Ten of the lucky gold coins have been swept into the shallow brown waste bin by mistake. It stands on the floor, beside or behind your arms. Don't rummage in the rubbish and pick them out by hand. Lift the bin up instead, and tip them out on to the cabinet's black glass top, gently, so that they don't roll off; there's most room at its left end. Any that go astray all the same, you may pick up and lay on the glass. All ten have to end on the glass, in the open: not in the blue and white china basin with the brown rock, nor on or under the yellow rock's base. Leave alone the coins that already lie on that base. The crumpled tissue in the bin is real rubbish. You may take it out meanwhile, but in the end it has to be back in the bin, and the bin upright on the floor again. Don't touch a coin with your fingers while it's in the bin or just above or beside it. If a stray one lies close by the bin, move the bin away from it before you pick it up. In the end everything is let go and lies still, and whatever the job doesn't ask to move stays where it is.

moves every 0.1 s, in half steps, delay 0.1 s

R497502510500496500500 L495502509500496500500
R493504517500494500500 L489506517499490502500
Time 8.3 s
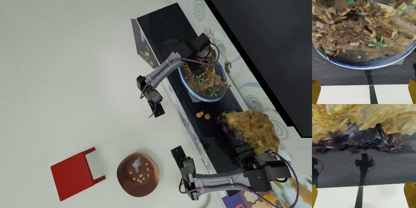C578 R610690219541589519540501409093 L554690343543588521542501409093

R483508539500486500500 L476512535498480504500
R476512557499480502500 L464518553498470504500
R461512579500472500500 L444526574497456505500
R451510590501468498500 L428532586494446506500
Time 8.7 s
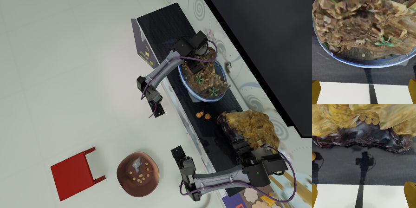C578 R607692226537590522550501413093 L550691349540588524550501413093

R428516602501460498500 L401538598493434508500
R413516610502456496500 L382542604492426510500
R393518608502450496500 L362548598492420510500
R384518603502450496500 L351548589492416510500
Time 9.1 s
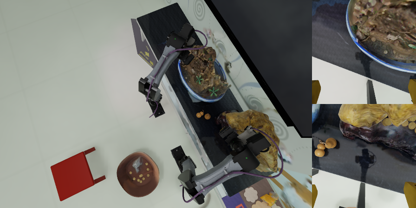C578 R594696244527591530572501430093 L533697364526591532577500436093

R374522589502450496500 L342554576492416510500
R368524578504448497500 L340556568492416510500
R361528563504446497500 L340564556491420509500
R358528555504446497500 L340570551493422508500
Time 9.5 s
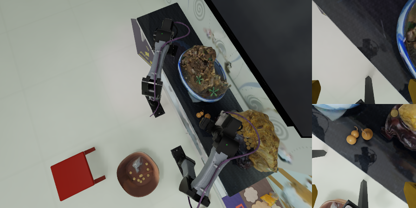C578 R568702260513592536593501465093 L504708377504594534598502482093

R353530540504444497500 L340578543493426508500
R351532530504442497500 L340584538494428506500
R350536512505440498500 L341590529496430507500
R348536499504440500500 L342596523496432507500
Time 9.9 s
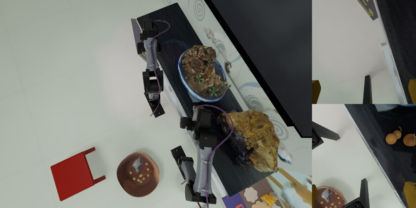C578 R545709265500593536600501498093 L482720382491596528599504516093

R349538484504440500500 L343600503496434507500
R351540476504440500500 L345602493498436508500
R360550469504442500500 L347604471497436510500
R367556468504446500500 L349604459497436510500
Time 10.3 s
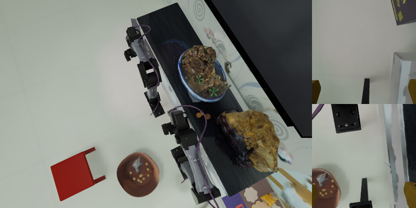C578 R519717260487594531593501537093 L457737382482597518587507549093

R374568472504452500500 L357602440495436509500
R376580478502456501500 L361602429495436509500
R380600482502460501500 L369604415494438511500
R383610484502464501500 L375604407492438510500
